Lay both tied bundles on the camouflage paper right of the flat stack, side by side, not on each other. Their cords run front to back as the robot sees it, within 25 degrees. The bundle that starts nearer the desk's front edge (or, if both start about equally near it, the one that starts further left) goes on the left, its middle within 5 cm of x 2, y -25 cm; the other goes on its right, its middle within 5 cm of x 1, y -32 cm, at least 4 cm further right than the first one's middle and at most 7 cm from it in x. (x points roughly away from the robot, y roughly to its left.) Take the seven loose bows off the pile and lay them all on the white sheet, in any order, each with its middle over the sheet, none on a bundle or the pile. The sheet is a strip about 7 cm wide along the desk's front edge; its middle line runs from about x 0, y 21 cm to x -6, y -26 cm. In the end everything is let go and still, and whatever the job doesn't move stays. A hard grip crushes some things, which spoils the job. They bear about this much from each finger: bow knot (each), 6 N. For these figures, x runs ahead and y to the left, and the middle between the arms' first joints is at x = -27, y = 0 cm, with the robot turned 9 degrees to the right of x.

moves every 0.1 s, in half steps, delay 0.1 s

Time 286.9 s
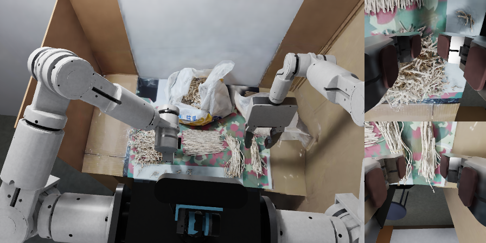C568 R581785340503597476600496493070e589620308 L490805336499600500489500401035e442630328

hold
hold
hold
hold
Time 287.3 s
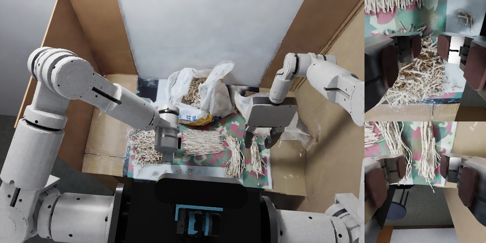C568 R581785340503597476600496493070e589620308 L490805336499600500489500401035e442630328

L500498500
hold
L510496495498500498500
L517494488496498494500
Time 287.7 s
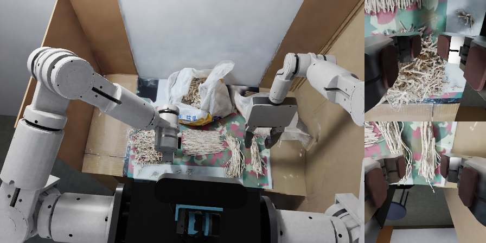C568 R581785340503597476600496493069e589620308 L491804335501600499489499401035e440631330

L538494473489498487500
L557496463484498481500
L564498454482496479500e473522532
L566500452482496479500e476526530
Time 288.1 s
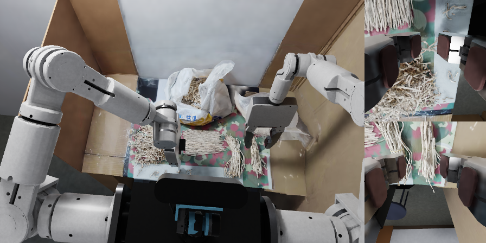C568 R581785340503597476600496493070e589620308 L500804328512599490490491401035e435634335

L566502456482496479500
L566504454480496480500
L557528459482496481500
L547550466487496485500e548532498
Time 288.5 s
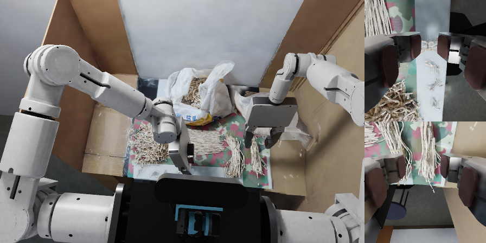C568 R581785340503597476600496493070e589620308 L515806319528593477490480403035e433640340

L521546482493498493500
L508532497
L500514500498500500510
L500502498498500500510
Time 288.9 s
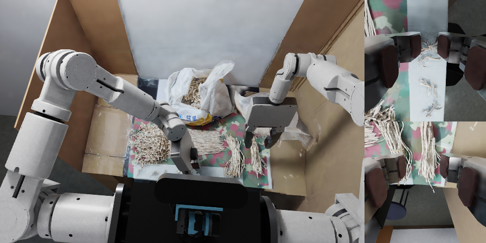C568 R581785340503597476600496493070e589620308 L518813316531591474489476403042e439644340

L502496502500498500510
L500496500500500500515
hold
L500498500500500500506
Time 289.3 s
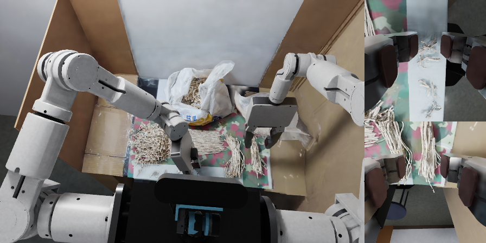C568 R581785340503597476600496493069e589620308 L518812316531591474490476403053e440644339

hold
hold
L500500498500500500509
hold
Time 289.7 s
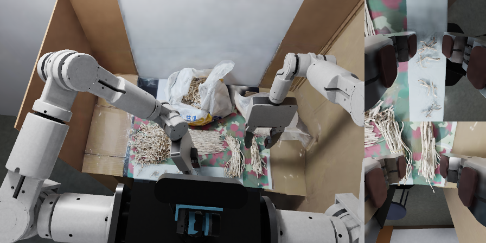C568 R581785340503597476600496493070e589620308 L518812316531591474490476403048e440644339

hold
hold
hold
L500500500500500500505
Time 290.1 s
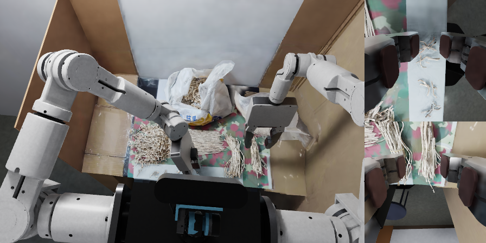C568 R581785340503597476600496493070e589620308 L518812316531591474490476403052e440644339

hold
hold
L500500500500500500508
L493476511502500504500
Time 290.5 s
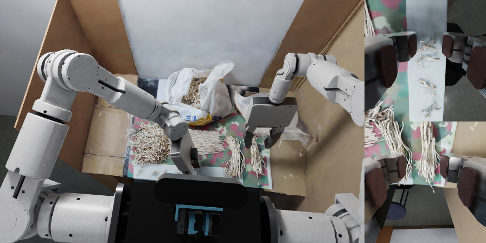C568 R581785340503597476600496493070e589620308 L517812317530592474490476403047e440641337

L486452521504500506500
L461440562513502513508
L436440592520504522500e488438459
L427462613524504526500e503458466
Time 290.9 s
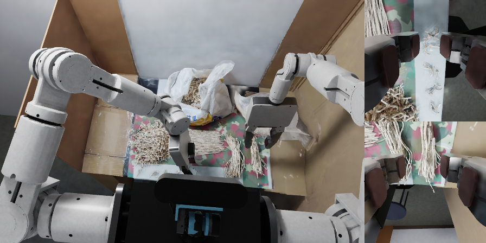C568 R581785340503597476600496493070e589620308 L507801330518597483491485402052e441633331

L425488613524504526500
L429510604524504526500
L436522592520504522507
L460524554511502513500e520518502
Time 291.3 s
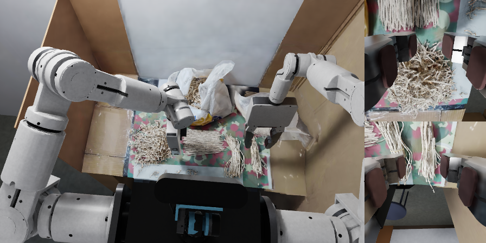C568 R581785340503597476600496493070e589620308 L494802349502600497489498401048e444630327

L486520523504500506500
L496512502502502502509
L498504500
hold
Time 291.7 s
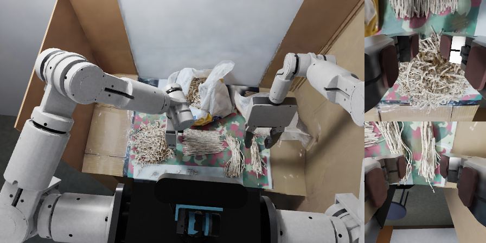C568 R581785340503597476600496493070e589620308 L492805352500600500489500401051e447632327

L500500500500498500505
hold
L500500500500500500506
hold
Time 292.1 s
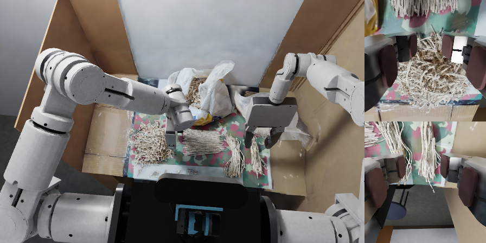C568 R581785340503597476600496493069e589620308 L492805352500600500489500401049e447632327

hold
L500500500500500500509
hold
hold
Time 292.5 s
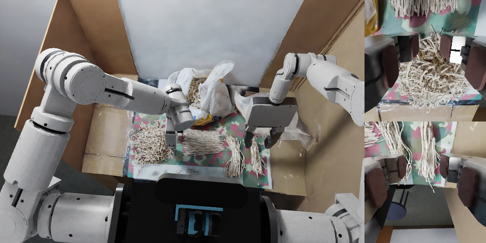C568 R581785340503597476600496493070e589620308 L492805352500600500489500401047e447632327

L500500500500500500506
hold
L500500502500500500507
hold
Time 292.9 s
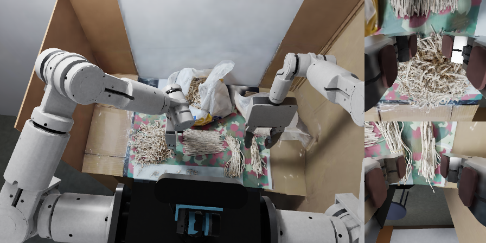C568 R581785340503597476600496493069e589620308 L492805352500600500489500401050e447632327

hold
L500500500500500500509
hold
hold
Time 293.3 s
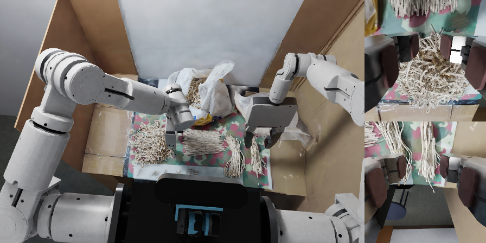C568 R581785340503597476600496493070e589620308 L492805352500600500489500401050e447632327

L500500500500500500506
hold
hold
hold
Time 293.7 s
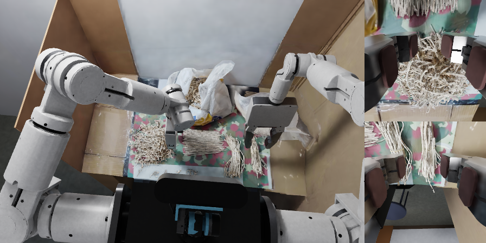C568 R581785340503597476600496493069e589620308 L492805352500600500489500401053e447632327

hold
L500500500500500500507
hold
hold
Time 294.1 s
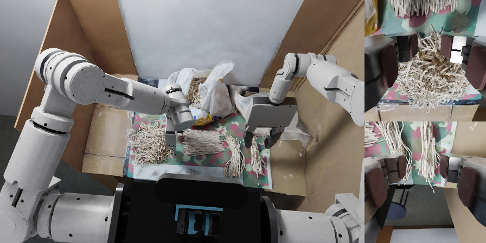C568 R581785340503597476600496493070e589620308 L492805352500600500489500401048e447632327

L500500500500500500509
hold
hold
L500500500500500500505
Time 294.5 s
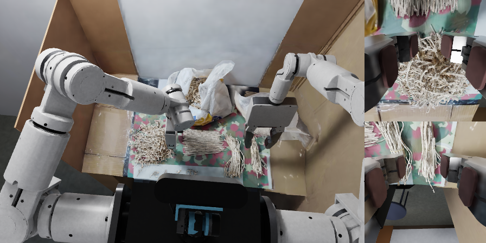C568 R581785340503597476600496493069e589620308 L492805352500600500489500401053e447632327

hold
L500500500500500500505
hold
hold
